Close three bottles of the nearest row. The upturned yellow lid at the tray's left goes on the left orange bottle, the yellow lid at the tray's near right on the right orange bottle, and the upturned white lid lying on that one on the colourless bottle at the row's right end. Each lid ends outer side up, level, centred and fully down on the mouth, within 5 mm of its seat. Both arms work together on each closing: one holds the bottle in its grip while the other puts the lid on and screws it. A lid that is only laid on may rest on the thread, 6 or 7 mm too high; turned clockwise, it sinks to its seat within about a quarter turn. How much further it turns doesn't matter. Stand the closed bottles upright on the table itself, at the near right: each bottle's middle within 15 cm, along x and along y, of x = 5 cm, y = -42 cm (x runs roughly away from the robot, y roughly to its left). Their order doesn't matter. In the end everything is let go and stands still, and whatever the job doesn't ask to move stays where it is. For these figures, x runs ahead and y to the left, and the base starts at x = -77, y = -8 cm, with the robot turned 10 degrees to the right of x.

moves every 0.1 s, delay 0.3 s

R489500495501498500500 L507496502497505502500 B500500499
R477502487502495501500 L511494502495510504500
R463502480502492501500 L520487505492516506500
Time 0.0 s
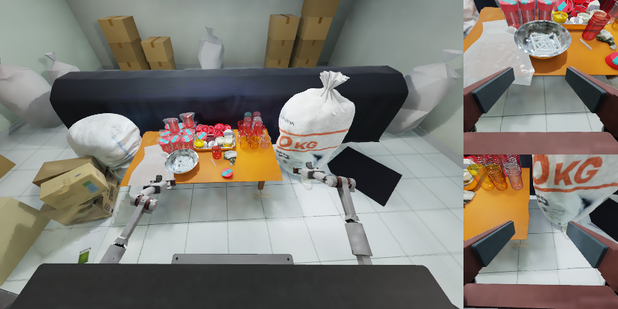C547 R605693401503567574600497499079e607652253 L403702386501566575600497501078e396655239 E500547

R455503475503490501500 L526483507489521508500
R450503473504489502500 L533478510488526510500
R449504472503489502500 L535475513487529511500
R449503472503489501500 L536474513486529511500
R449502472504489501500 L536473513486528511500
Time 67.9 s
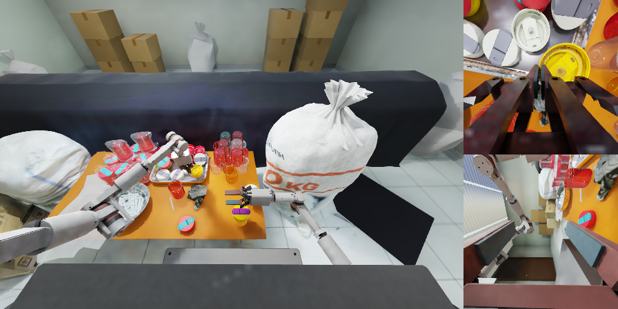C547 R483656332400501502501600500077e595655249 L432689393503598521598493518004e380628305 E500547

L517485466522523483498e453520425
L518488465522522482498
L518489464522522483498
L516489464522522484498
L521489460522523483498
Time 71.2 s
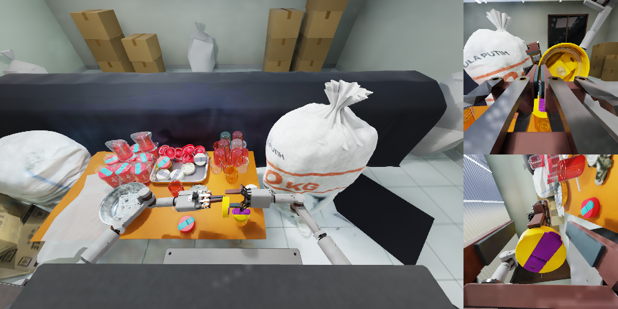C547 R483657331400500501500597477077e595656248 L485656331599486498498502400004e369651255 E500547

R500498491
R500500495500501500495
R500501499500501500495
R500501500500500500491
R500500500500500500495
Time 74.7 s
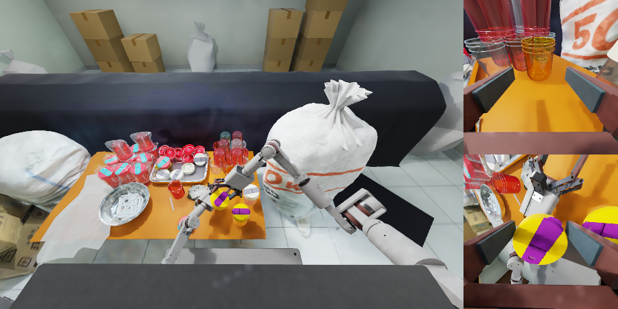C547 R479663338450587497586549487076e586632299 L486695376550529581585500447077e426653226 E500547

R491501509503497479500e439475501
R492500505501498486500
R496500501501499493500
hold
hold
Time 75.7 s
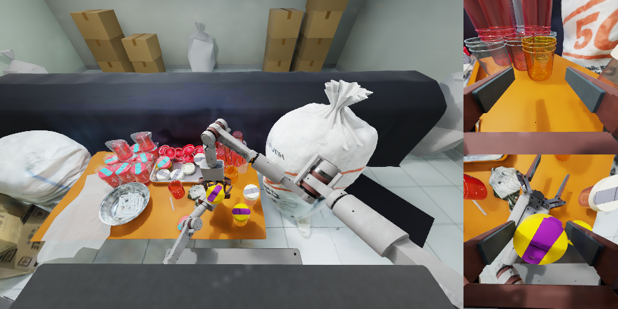C547 R475664345500600500600500495076e552609312 L486695377549529582586500448077e425653227 E500547

L513510524500501499500
L512509524e495502531
L511505522
L511504519
L510504518
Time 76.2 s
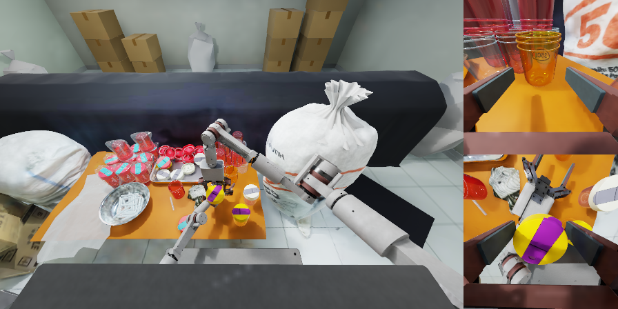C547 R475664345500600500600500495076e552609312 L491700386550529581585499448077e426653238 E500547

L510502518
L505501510500500500470
L501500503500500500470
L500500500500500500477
L500500500500500500478
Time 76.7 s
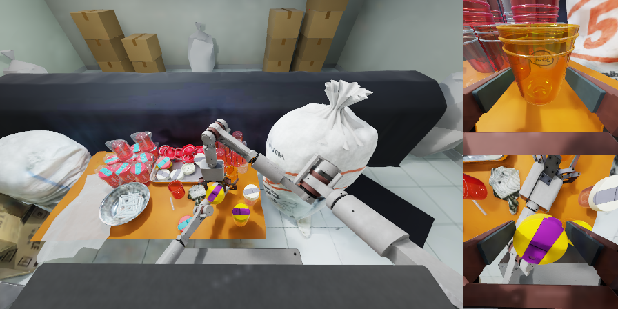C547 R475664345500600500600500495076e552609312 L496701395550529581585501447071e427653247 E500547

L500501500500500500478
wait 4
L497500492
L495500484
L494502482
Re494508492 L494501482
Re493509491 L491499477500506500490
R498501498 L488498472500511500490
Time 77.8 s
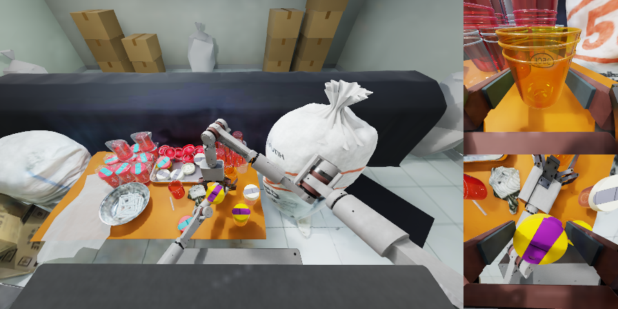C547 R475664345500600500600500495076e552609312 L494701390550529582585500448071e422654244 E500547

L484497466500516501490
L481497462500519501490e384500522
L481499459501520502490e379484538
Re494507492 L480501459502520503490
R500510500e495511489 L485504457500519502490
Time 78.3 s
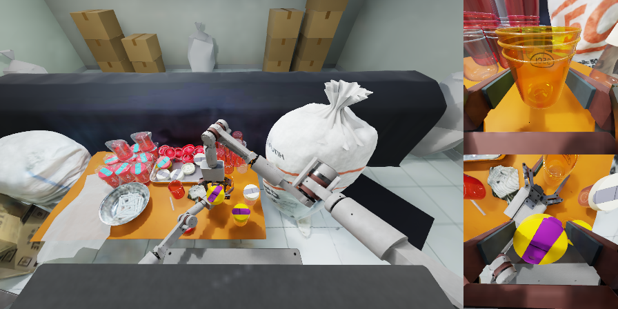C547 R475665345500600500600500494076e551612310 L487699373567529568572498430071e392653247 E500547

R499520499 L486505458500519502490
R501525499 L488506463501517502490e455453553
R501528499 L491507468501515502490
R501525499 L496508482501508501490
R502522500 L498512493501503502490
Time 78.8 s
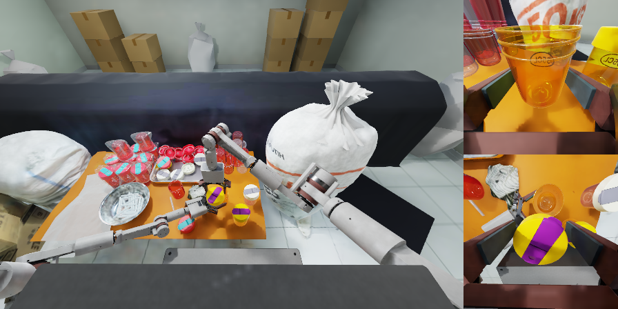C547 R475669345499600500600501495076e550614307 L481699354585529545547499412071e349637273 E500547

R502512500 L499507498
R502503500e496505494 L499502499
R500501500e495504495
hold
hold
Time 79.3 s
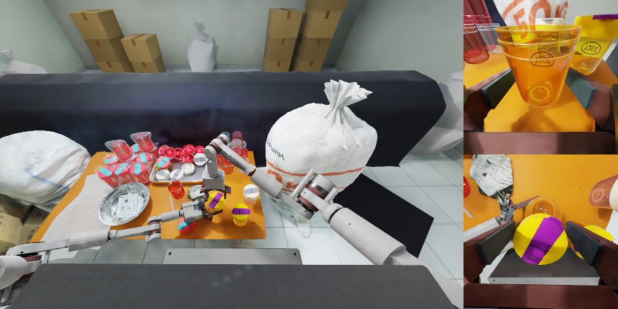C547 R475680345500600500600500494076e550619304 L479701347589529536537501407071e344632276 E500547

hold
hold
hold
hold
R502503507
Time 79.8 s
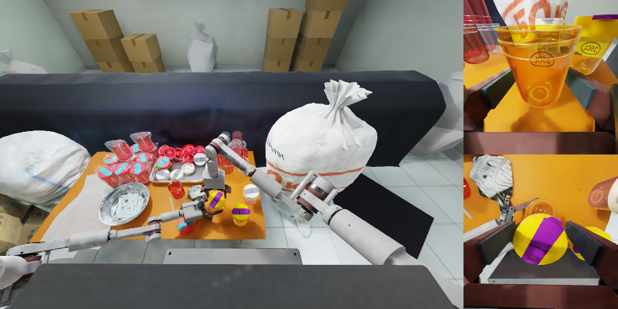C547 R475680345500600501600500494076e550619304 L479701347589529536537501407071e344632276 E500547

R503506514
R503508513
R502508512
R501509509
R501509505
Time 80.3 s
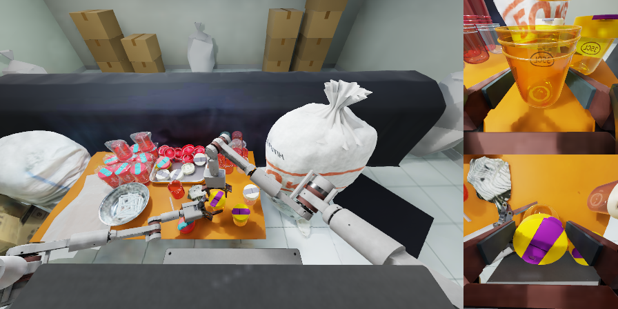C547 R476682348500600500600500495076e550619304 L479701347589529536537501407071e344632276 E500547

R500505502
hold
hold
hold
hold
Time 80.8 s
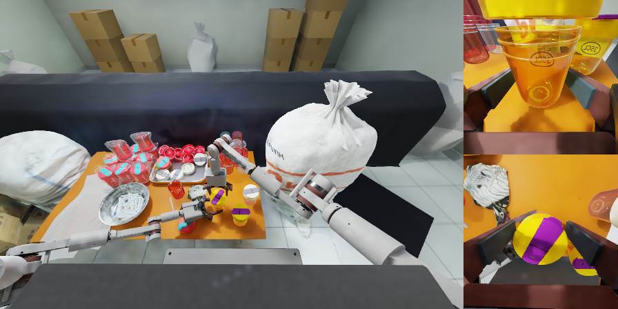C547 R476685351500600500600500494076e549618304 L479701347589529536537501407071e344632276 E500547

R499502500
R498505501
R499508500
R500509499
R500510500
R500510500
R500505500
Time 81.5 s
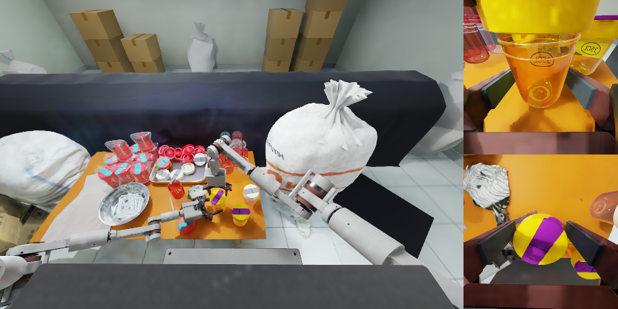C547 R476687352500600501600500495076e549618304 L479701347589529536537500407071e344632276 E500547

hold
hold
hold
R501501499499507500500
R502502499499513500500
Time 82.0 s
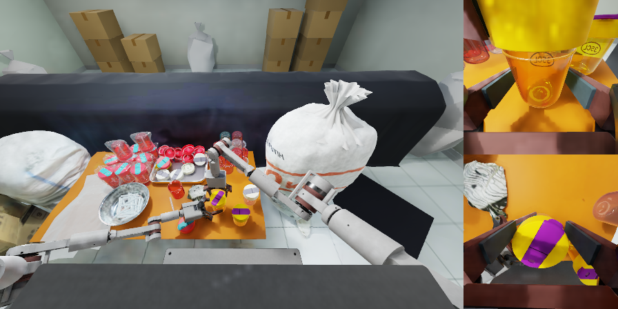C547 R476690352500600501600500495074e549619303 L479701347589529536537501407071e344632276 E500547

R504502497500520500500
R504502496500526500505
R504502495500529500500
R503502494500532500500
R502502494499533500500
R502502494499533501500
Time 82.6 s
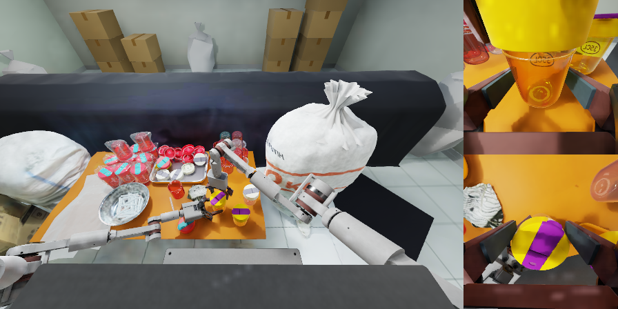C547 R478690352501600501591500459074e549621301 L479701347589529536537502407071e344632276 E500547

R501502494500533501500
R501503494500534500500
R500503494500534500500
R499502494500534501500
R498502493500533501500
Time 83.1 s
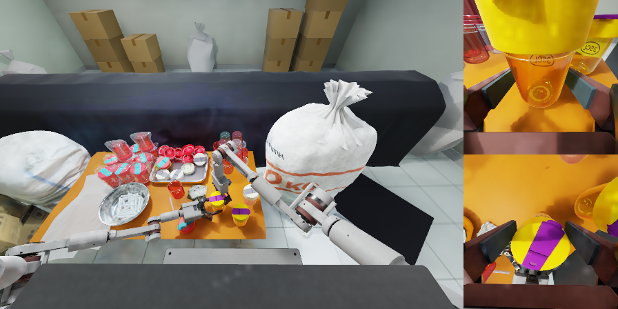C547 R481691349501600500550500413074e548625297 L479701347589529536537500407071e344632276 E500547

R499502493499532500500
R498502494499528500500
R497501495500524501500
R498501497500518501500e502502499
R498503498500511500500e502501501
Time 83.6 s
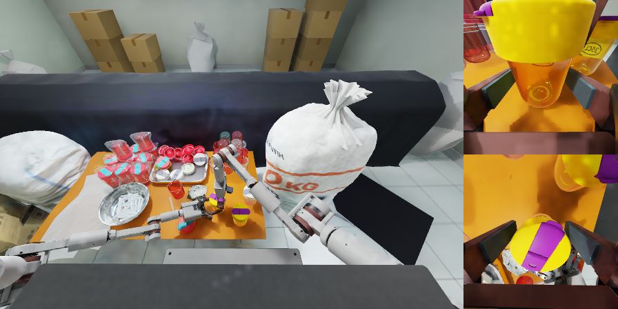C547 R482693346502600499487500401074e546629291 L478701348589529536538499407071e344632276 E500547

R499501500501505500500
hold
hold
hold
hold
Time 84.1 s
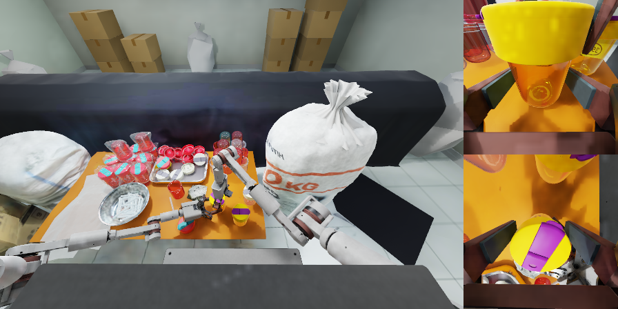C547 R481693344501600500464500407074e545630289 L478701348589529536538500408071e344632276 E500547

R499501501500500500514
R499501501500500500505
hold
hold
hold
hold
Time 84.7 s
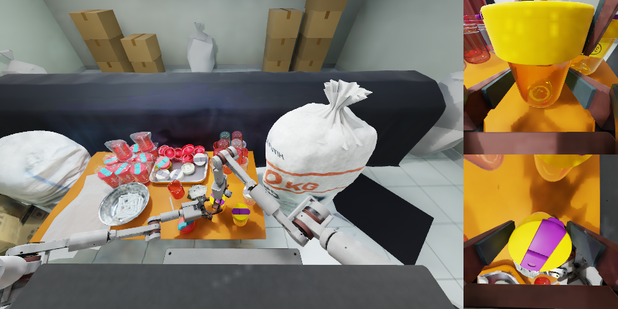C547 R481693344501600500464500407077e545630289 L479701348589529536538501407071e344632276 E500547

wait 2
R505498498 L500501500500500500514
R510495496 L500501500500500500509
R506483498 L500501500500500500507
R503473500 Le502506492
R508468500 L488497495e493502485
R513467499 L476495490
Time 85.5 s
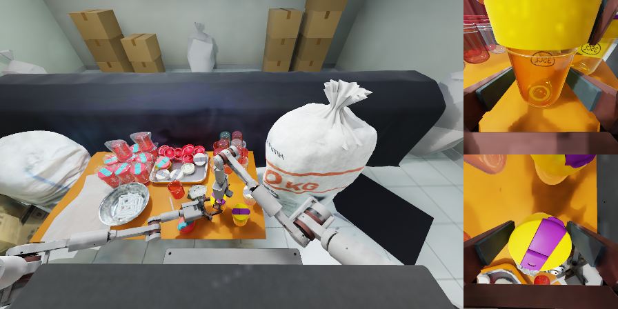C547 R483690343501600499464500407077e547631289 L479701347589529536537500407077e343632275 E500547

R522472498 L469493488
R530477496 L468489487
R527482498 L470479488e473485478
R522487497 L473469489e472482477
R512493499e503504497 L477470492
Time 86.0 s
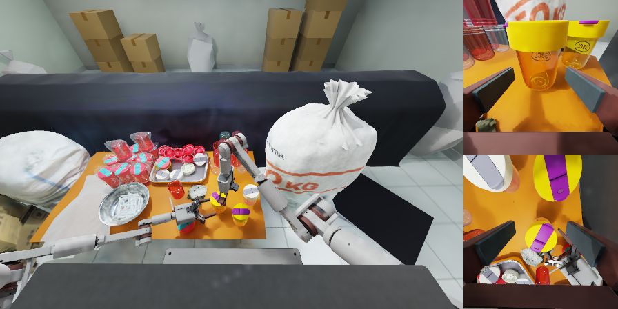C547 R491673341500600500464500407077e550630292 L468698342589530536537501407077e335628269 E500547

R503499501e497502496 L480475493
L490487496
L497498499
hold
hold
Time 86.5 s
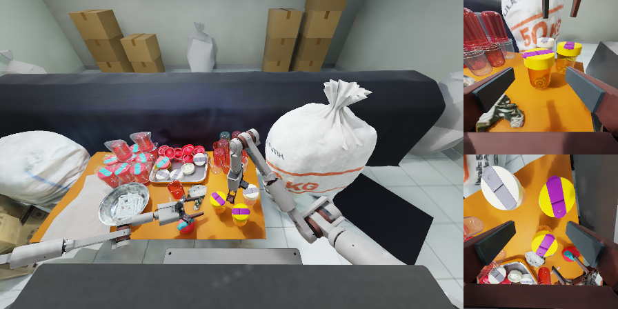C547 R497669341500600500464500407077e554632291 L458684338589529536537501407077e324619263 E500547

hold
hold
hold
hold
hold
hold
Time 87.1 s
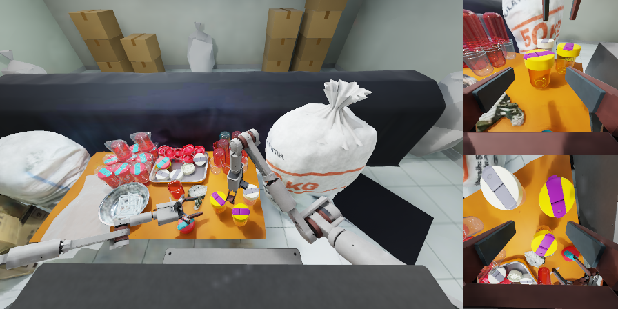C547 R497669341500600500464500407077e554632291 L457683338589529536537500407077e323618262 E500547

hold
hold
hold
hold
hold
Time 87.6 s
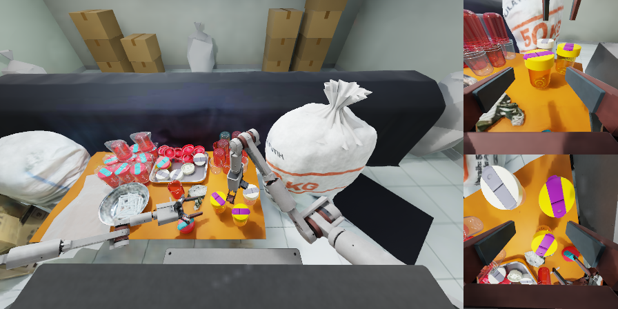C547 R497669341500600500464500407077e554632291 L457683338589529536537500407077e323619262 E500547

done
